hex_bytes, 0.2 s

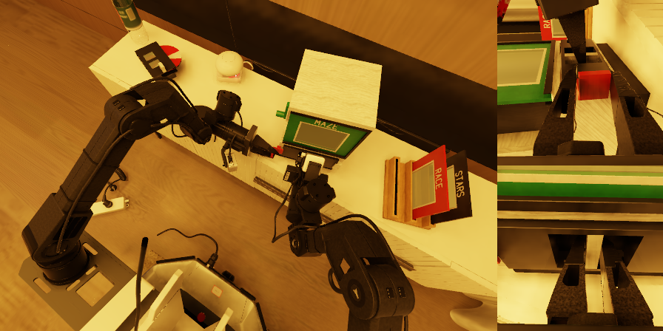R 167 588 267, 28 26 93, 96 0 -29, 10. L 68 585 280, 89 12 -43, -11 99 6, 24. Camera 919, 0 92 38, 100 0 0

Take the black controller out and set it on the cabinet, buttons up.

800800800800800800FFF80B7FD7E0800800800FFC
